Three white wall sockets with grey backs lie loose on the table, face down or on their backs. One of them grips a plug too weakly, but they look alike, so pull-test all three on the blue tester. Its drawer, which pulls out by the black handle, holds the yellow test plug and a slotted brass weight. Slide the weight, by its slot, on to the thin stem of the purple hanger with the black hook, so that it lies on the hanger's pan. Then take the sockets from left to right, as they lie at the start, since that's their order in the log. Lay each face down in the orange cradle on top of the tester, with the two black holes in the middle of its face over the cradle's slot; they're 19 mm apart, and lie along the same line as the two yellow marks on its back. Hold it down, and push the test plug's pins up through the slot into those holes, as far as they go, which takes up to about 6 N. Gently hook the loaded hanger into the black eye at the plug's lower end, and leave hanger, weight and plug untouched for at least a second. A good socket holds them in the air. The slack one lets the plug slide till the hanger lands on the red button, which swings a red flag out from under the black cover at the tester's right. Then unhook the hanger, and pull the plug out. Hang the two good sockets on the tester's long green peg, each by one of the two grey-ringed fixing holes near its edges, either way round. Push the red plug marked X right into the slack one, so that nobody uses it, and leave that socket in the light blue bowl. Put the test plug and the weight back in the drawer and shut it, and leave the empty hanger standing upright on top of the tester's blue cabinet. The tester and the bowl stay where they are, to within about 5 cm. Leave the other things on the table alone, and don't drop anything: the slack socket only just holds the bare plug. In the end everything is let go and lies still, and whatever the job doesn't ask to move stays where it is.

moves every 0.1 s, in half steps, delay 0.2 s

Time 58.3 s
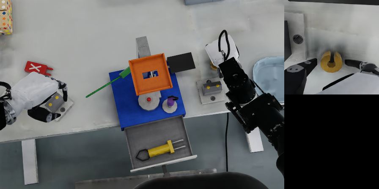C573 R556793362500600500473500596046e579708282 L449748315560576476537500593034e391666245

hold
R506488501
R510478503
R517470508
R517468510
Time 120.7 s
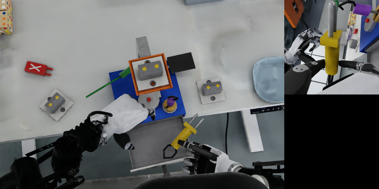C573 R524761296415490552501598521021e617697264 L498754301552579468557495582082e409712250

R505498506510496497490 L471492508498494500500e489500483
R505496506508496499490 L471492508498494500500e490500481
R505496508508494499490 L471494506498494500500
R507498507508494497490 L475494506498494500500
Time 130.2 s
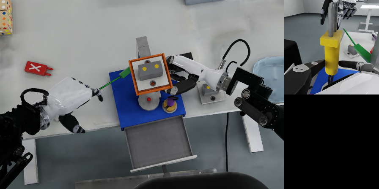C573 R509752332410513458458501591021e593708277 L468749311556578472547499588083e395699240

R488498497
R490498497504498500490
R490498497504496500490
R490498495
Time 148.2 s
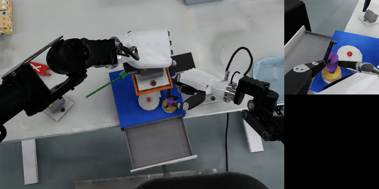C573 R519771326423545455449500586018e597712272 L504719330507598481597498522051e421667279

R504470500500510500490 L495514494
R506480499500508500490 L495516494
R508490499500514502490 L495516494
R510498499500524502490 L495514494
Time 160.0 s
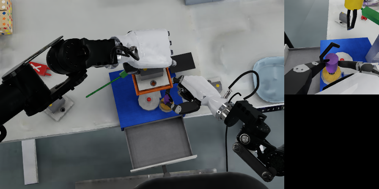C573 R516763324412547487485501599018e605718257 L504720330507598481597498522051e421667279

R480496496502512502490 L495514494
R482498496500510502490 L495514494
R482496496500510502490 L495514494
R484496499502508502490 L495514494
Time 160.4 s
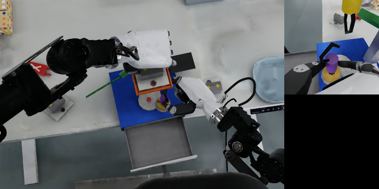C573 R513763324411546496495500600018e602721256 L504720330507598481597498522051e421667279

R484494497500506502490 L495514494
R486494499500506502490 L495514494
R486494499502506502490 L495514494
R488494499500508500490 L495514494
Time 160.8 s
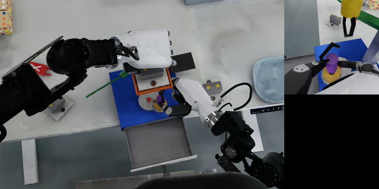C573 R511763324411546500501500600018e600722255 L504720330507598481597498522051e421667279

R486494497500508500490 L495514494
R484492499502506502490 L495514494
R486494499500506502490 L495514494
R488494499500506502490 L495514494
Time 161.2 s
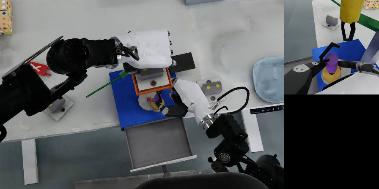C573 R509762324412546506507500600018e598724255 L504720330507598481597498522051e421667279

R486492499500506502490 L495514494
R488494499500506502490 L495514494
R490494499 L495514494
R494496497 L495514494
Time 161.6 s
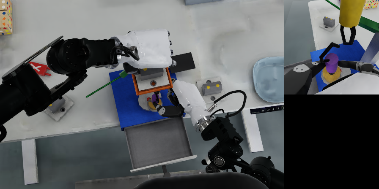C573 R508762325412546510511501599018e596725254 L504720330507598481597498522051e421667279

R496498500 L495514494
R496498500 L495514494
L495514494
L495514494
L495514494
L495514494
L495514494
L495514494
L495514494
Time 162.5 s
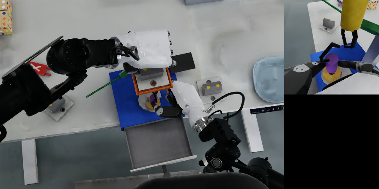C573 R507761324412546510512501599018e595726254 L504720330507598481597498522051e421667279

L495514494
L495514494
R497498506 L495514494
R495498512 L495514494
R493500513502500500490 L495514494
R493500513 L495514494
R495500512 L495514494
R495500512 L495514494
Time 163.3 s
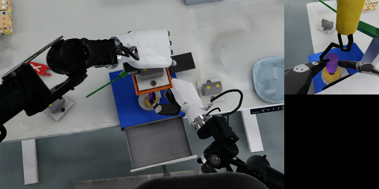C573 R505761326412545511512499599018e594726256 L504720330507598481597498522051e421667279

R497500512 L495514494
R497500508 L495514494
R497502506500500498490 L495514494
R497504506 L495514494
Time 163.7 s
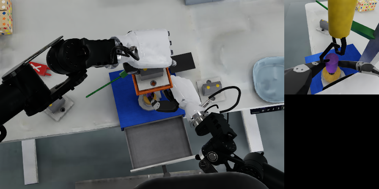C573 R504761328412545511512499599018e592726257 L504720330507598481597498522051e421667279

R497506506 L495514494
R497508506 L495514494
R498506504 L495514494
R498506502 L495514494
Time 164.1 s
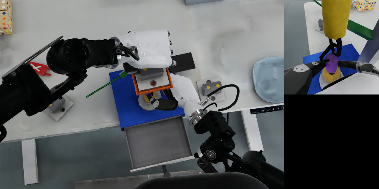C573 R504762330412546511512499599018e591726257 L504720330507598481597498522051e421667279

R500508500 L495514494
R500510500 L495514494
R502512500 L495514494
R500512498 L495514494
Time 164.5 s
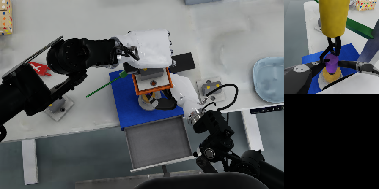C573 R504763330412546511512499599018e591726258 L504720330507598481597498522051e421667279

R502510498 L495514494
R502506498 L495514494
R502504498 L495514494
R502504498 L495514494
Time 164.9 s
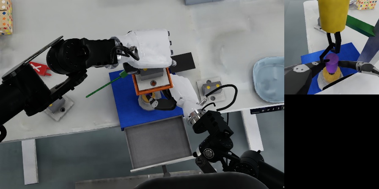C573 R503764330412546511512499599018e590726257 L504720330507598481597498522051e421667279

R502504498 L495514494
L495514494
L495514494
L495514494
L495514494
L495514494
L495514494
L495514494
L495514494
R500500500502500500540 L495514494
R500500500502500500540 L495514494
R500500500500500500532 L495514494
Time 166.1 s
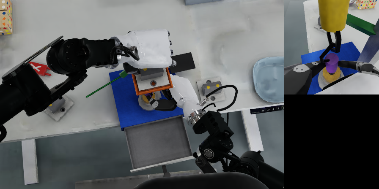C573 R504764330412546511512499599026e590727257 L504720330507598481597498522051e421667279

R500500500500500500512 L495514494
R500500500500500500506 L495514494
L495514494
L495514494
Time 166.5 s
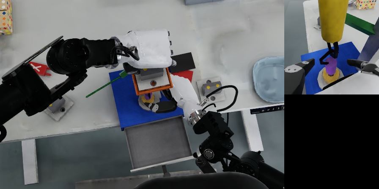C573 R504765330412546511512499599054e590727257 L504720330507598481597498522051e421667279

L495514494
L495514494
L495514494
L495514494
L495514494
L495514494
L495514494
L495514494
L495514494
L495514494
L495514494
L495514494
L495514494
L495514494
L495514494
L495514494
L495514494
L495514494
L495514494
L495514494
L495514494
L495514494
R496512500 L495514494
R494524499 L495514494
R494528497 L495514494
R496516498 L495514494
R498506498 L495514494
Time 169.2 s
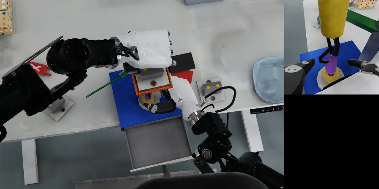C573 R503768330412546511512498599054e589727257 L504720330507598481597498522051e421667279

R500502500500500500460 L495514494
R500502500500500500460 L495514494
R500500500500500500472 L495514494
R500500500500500500492 L495514494
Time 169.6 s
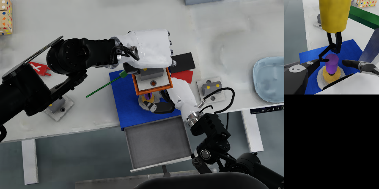C573 R503769330412546511512499599028e588728257 L504720330507598481597498522051e421667279

R500500500500500500492 L495514494
R500500500500500500492 L495514494
R504488500 L495514494
R506478501 L495514494
